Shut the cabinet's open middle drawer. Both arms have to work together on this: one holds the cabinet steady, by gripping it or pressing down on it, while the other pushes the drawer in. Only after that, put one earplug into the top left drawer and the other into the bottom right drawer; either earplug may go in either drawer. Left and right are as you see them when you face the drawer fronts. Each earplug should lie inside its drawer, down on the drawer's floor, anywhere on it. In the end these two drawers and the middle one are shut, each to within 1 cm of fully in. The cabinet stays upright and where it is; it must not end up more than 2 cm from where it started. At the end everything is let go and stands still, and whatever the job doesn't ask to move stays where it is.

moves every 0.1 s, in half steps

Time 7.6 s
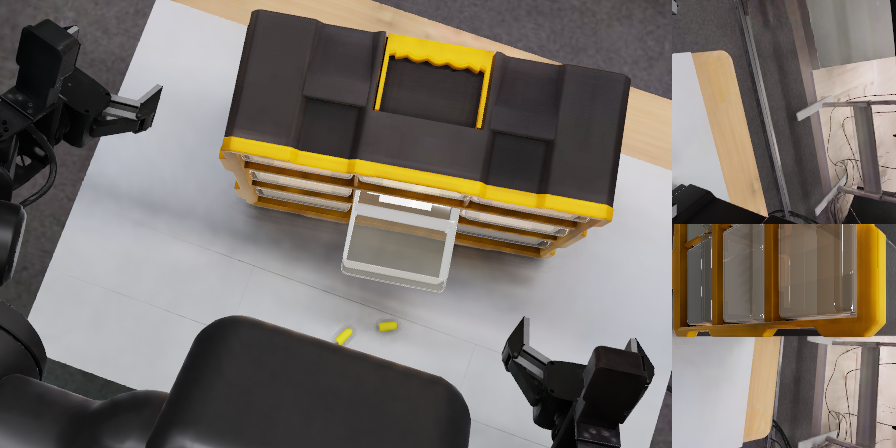C580 R565760270514559579598501481107e535696148 L444757342546557568582502443107e407716221

R485504493504492488460 L499492475512506508460
R468506489507484474460 L498484449524514517460
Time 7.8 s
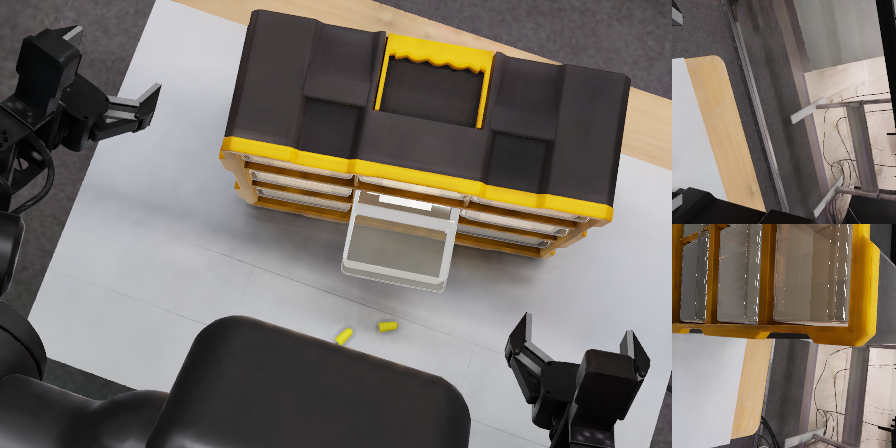C580 R564759270516556581599494485089e537695147 L444755340546554571580510441089e405714217

R454518479506482472460e561472475 L499488430523516521467e450438431
R454516479507480474460e572476481 L496488429523516521486e445430440
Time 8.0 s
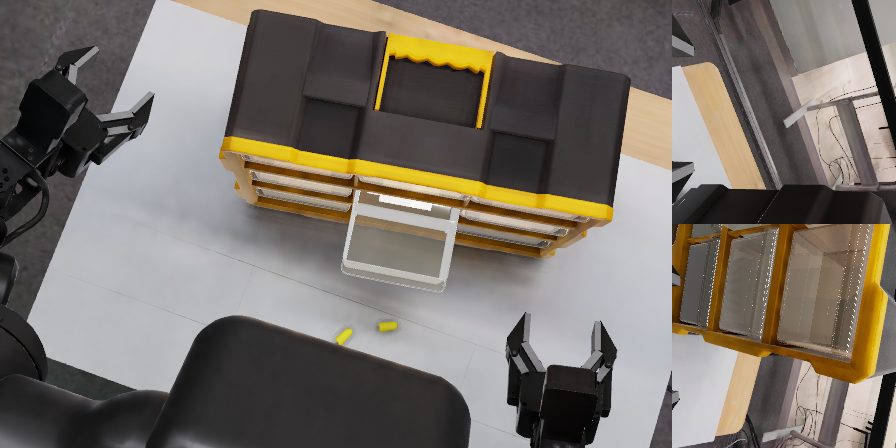C580 R560760268517551584598484490060e542692145 L444752333546550573575522438067e401708210

R453518477504478473460 L498488428523518521500
R456516480506480472460 L499490430523516521500
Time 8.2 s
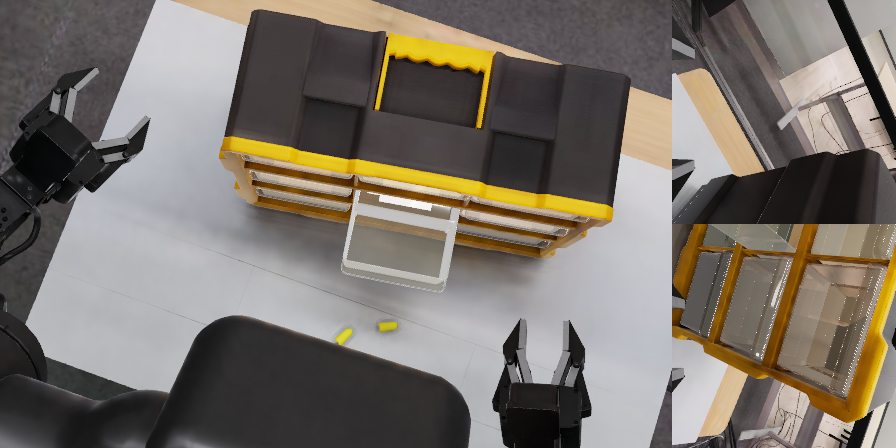C580 R556761267516547587596473497032e547691144 L443751326547546575569534436066e398701205

R454516481506480472461e533496498 L505488434523516521500
R456516480506482472475e532498500 L508488437523516521500e464438473
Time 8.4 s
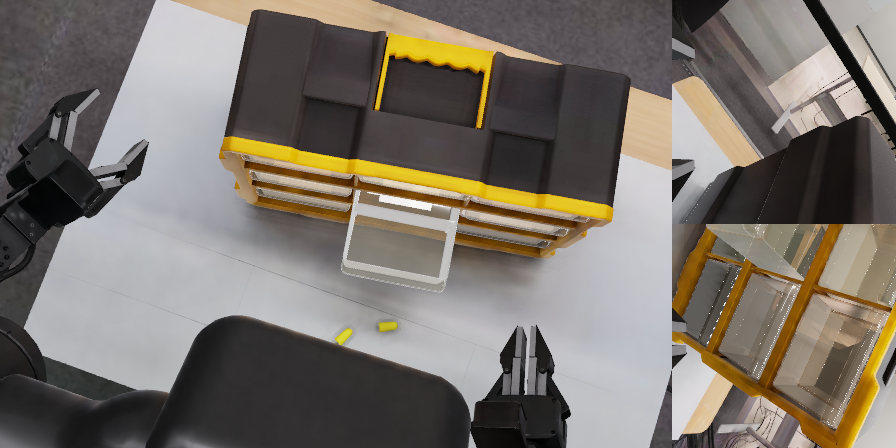C580 R552762265515543589592462502004e550691144 L444749320547543577562545436066e395696201

R456512485509480473491 L515488443525516520500e463444482
R458512490509480473500 L523490444523518521500
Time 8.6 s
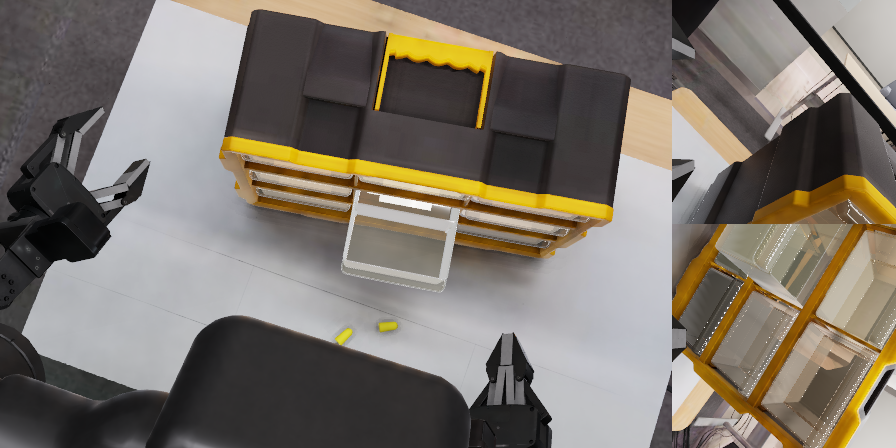C580 R547763263513538591588452507000e552691144 L446747315549539578554557438066e392690199

R460512492508482471500 L529490448522516519500
R459510494508482471500 L534486455524516519500
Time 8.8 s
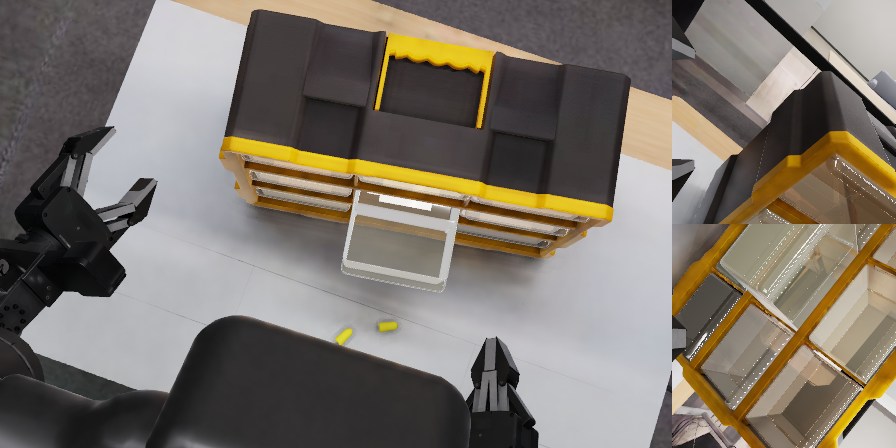C580 R543764262511534593581442511000e553692145 L449745310551535579546566441066e392687197

R458510497508480471500 L543486460525516520500
R461510500508480471500 L550486464525516520500e492486497
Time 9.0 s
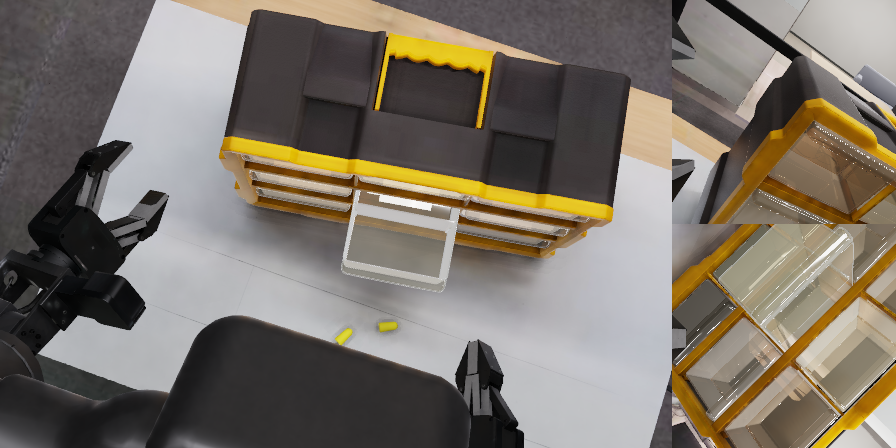C580 R539765262508530595573433515000e553693146 L453744306552532579537575445066e391686196

R462510502508482471500 L556482468524516519500e492490501
R463510504508482471500 L558484467524518519500
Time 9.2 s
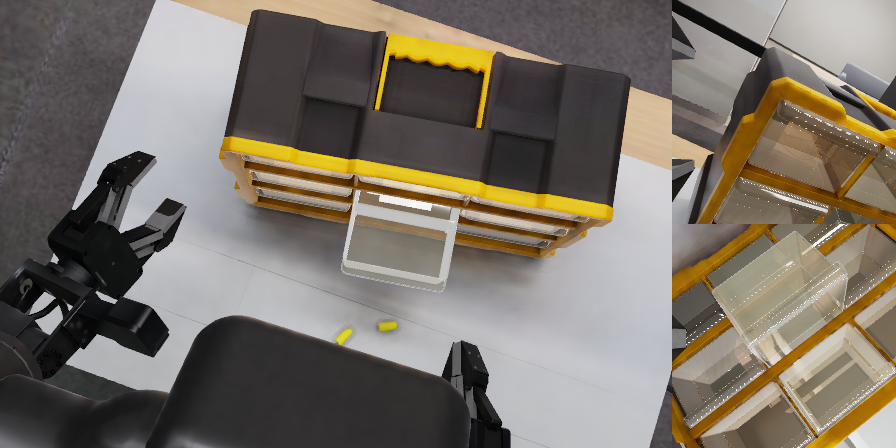C580 R535766262504526596564425518000e554695147 L459742303555528578527583451066e391685196

R462510506508482471500 L559484469526516518500
R462510508510482470500 L559486471526516518500
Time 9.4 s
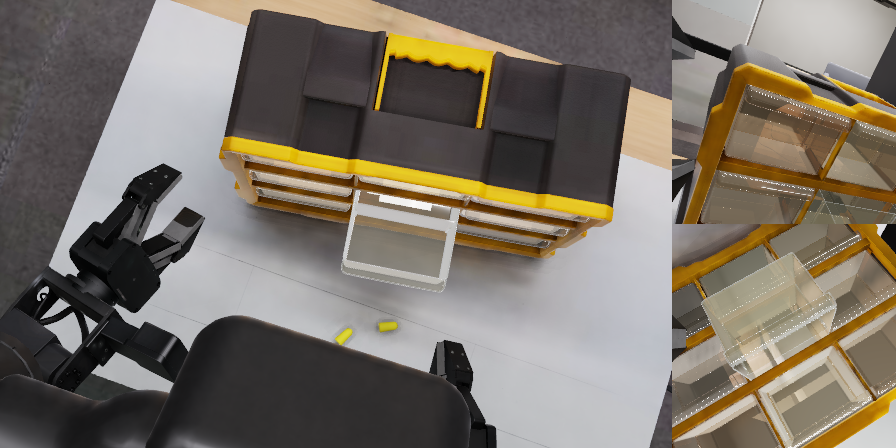C580 R532767262501524597556420519000e554696148 L464741301557526578520588456066e391685196

R461512511510482470500 L560482473524516519500
R463512514508482471500 L558480473526516518500
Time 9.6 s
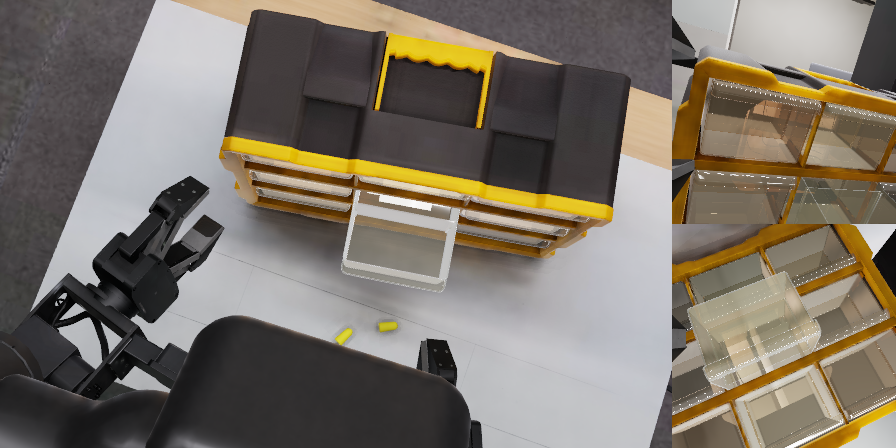C580 R527768263496520598542412520000e554699150 L471739297561522576508594466066e393686195

R463510516509484473500 L557480476525514516500
R468508517509486477500 L550484479521512516500e500508506
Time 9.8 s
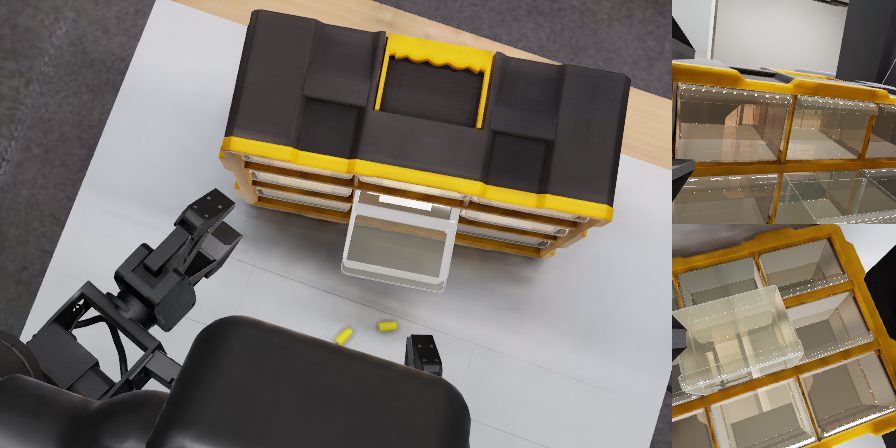C580 R523769264492517598532407519000e553701152 L477738294564520575500597475066e394687194

R477506513506490483500 L537486486516508509500e493506509
R479504512506490483500 L521492492508506503500
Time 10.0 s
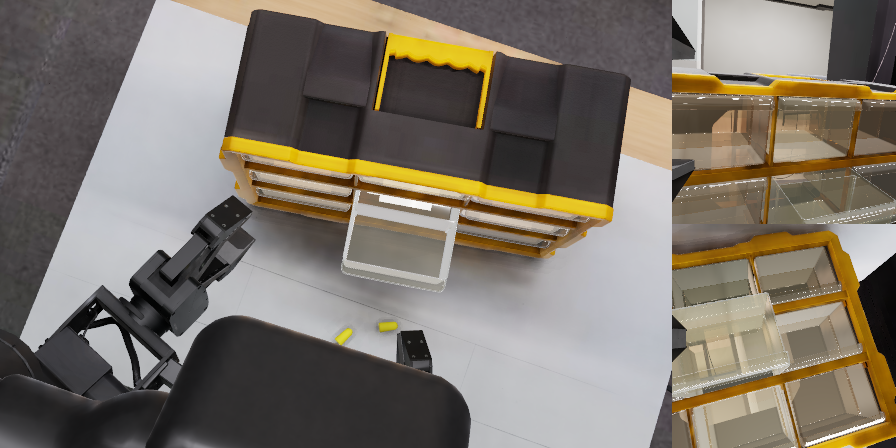C580 R521770265489516598525405518000e553702153 L480737293565518574496598479066e393687195

R475506512507488480500 L506498498
R476506511506488483500
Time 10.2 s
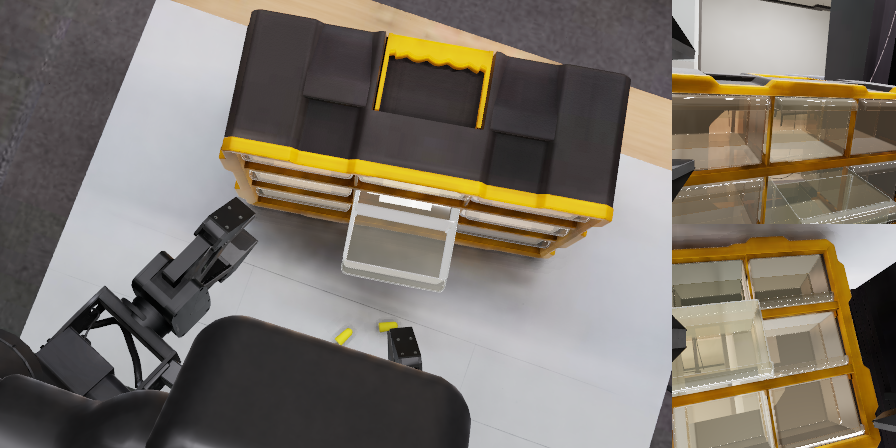C580 R518770266485515598518403517000e553703155 L480737293566518573496598479066e393687195

R486502508503494490500
R490502508503496492500
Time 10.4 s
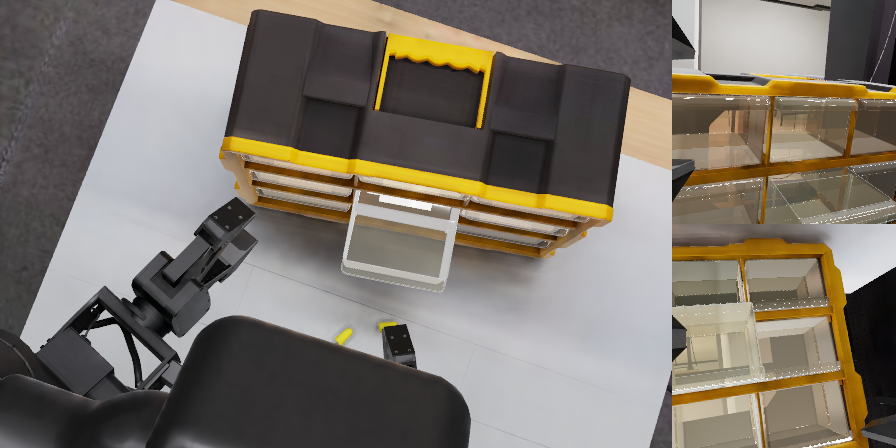C580 R517771267484514598514402517000e553704155 L480737293566518573496598479066e393687195

R488502507503494490500
R488502509503494490500
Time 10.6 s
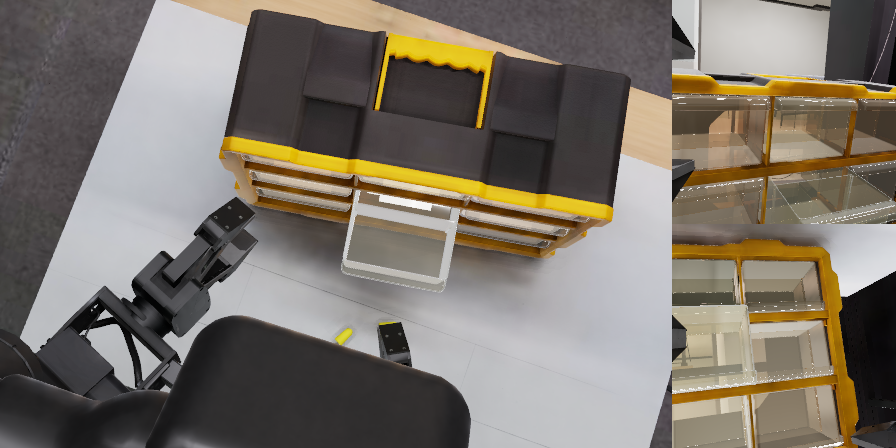C580 R515771267482514597510402516000e553705156 L480737293566518573496598480066e393687196

R490502506503496490500
R490504506503496490500
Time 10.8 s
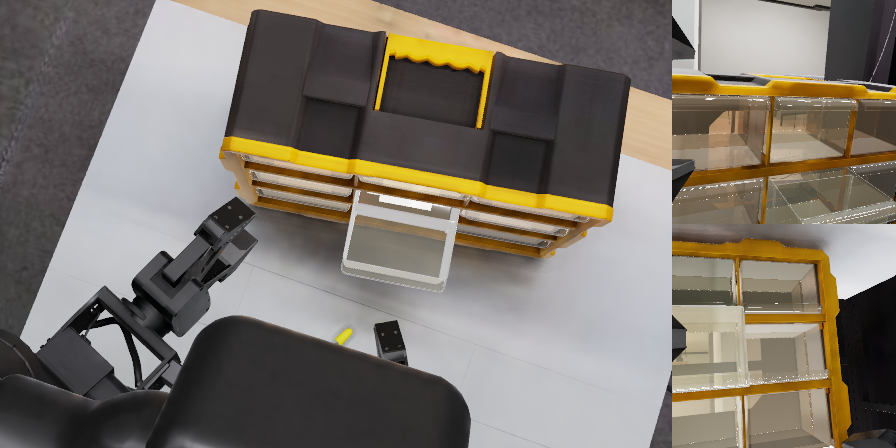C580 R514771268481514597506401515000e553705157 L480737293566518573496598480066e393687196

R488504507503494492500
R492502507504496494500
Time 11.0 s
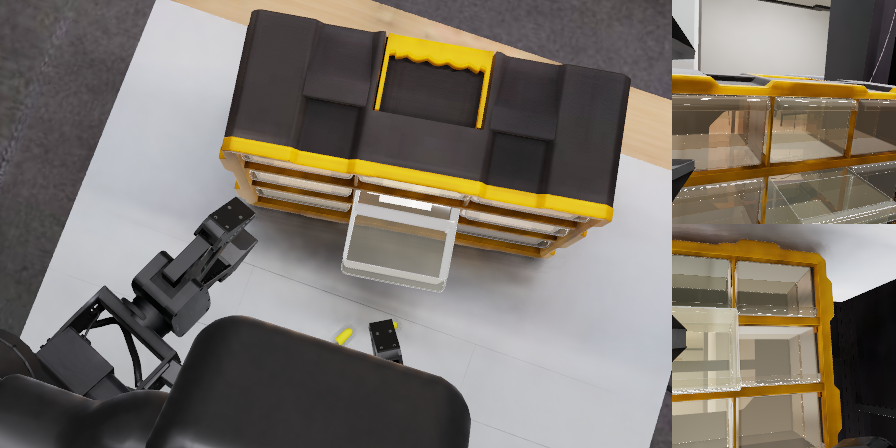C580 R513772268480513597504401514000e552706157 L480737293566518573496598480066e393687196

R498500505
hold
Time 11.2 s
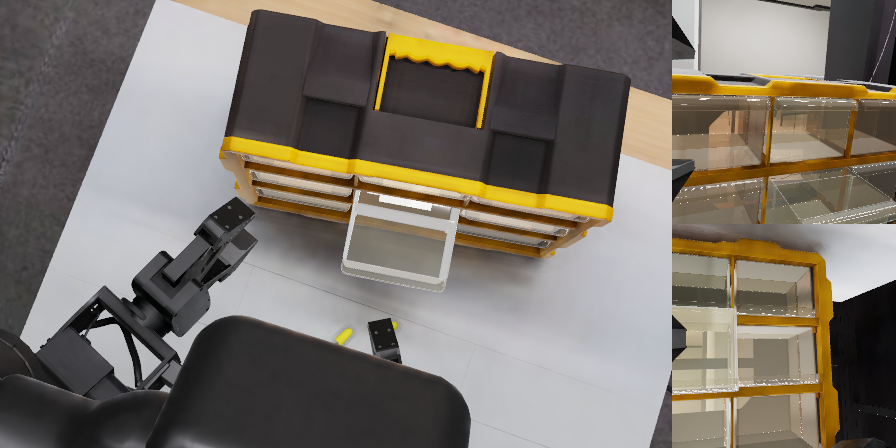C580 R513772268479513597503401514000e552706158 L480737293566518573496598480066e393688196

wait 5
R501500508 L511500528
R501500515 L523502555
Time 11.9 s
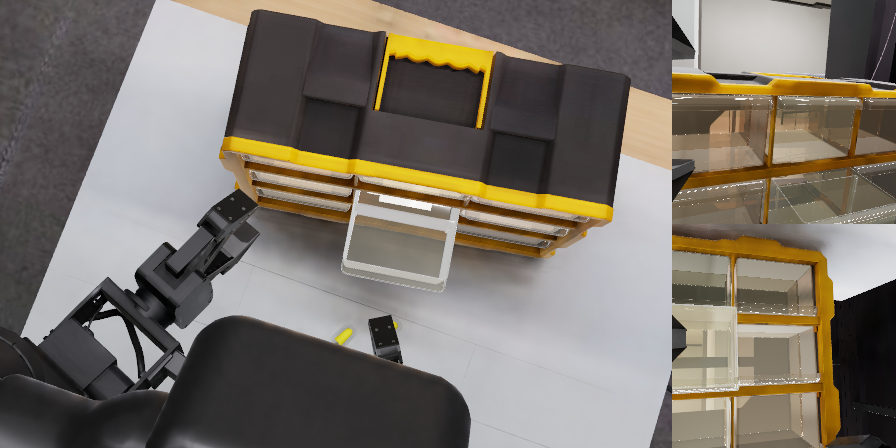C580 R513772270480512597503401513000e552707158 L481737296565519573495598479066e394691197

R503500514 L523498549
R503502514 L521504550
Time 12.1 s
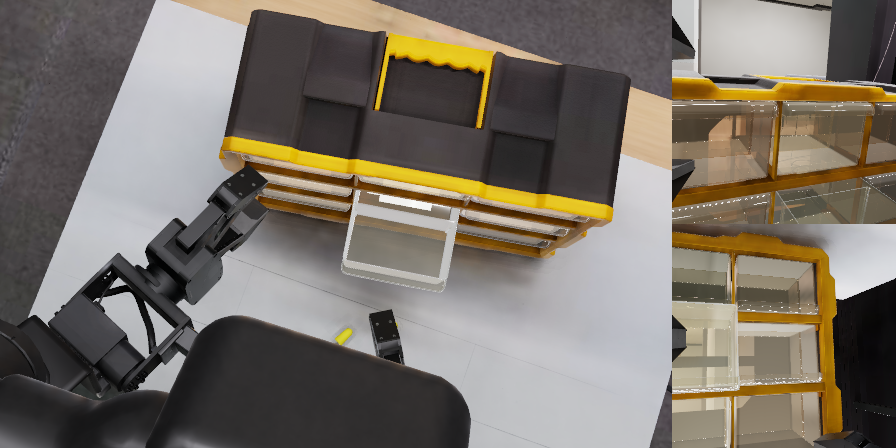C580 R513772271479512597503401513000e552708159 L483737302565518573495598480066e395696201

R503502518 L524514557
R503502514 L519510549
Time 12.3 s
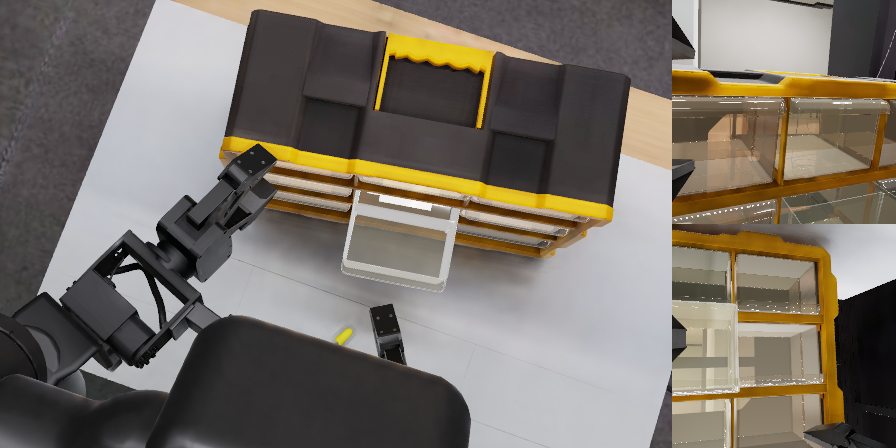C580 R514772273479512597503401513000e552708160 L485739307565518573495598480066e397701205

R504502516 L510516520e501522525
R505502519 L505530502e498510516
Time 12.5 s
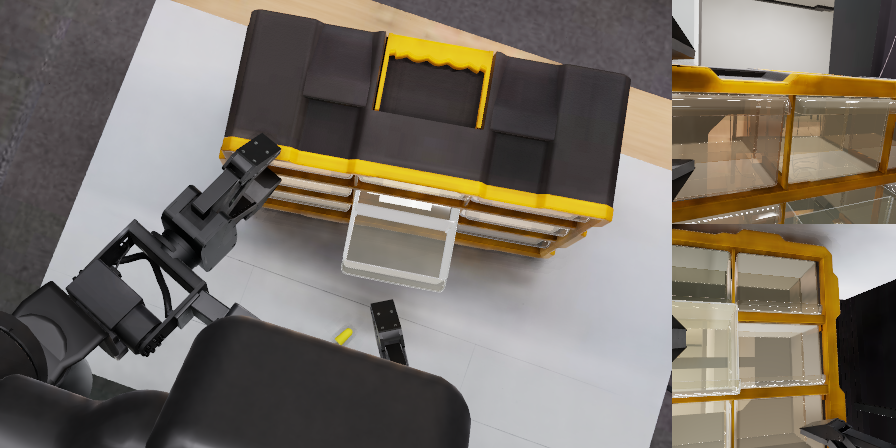C580 R514772274479512597503401513000e552709161 L486740309565517574496598481066e397703207

R505500524 L503522497
R505502524 L500516496
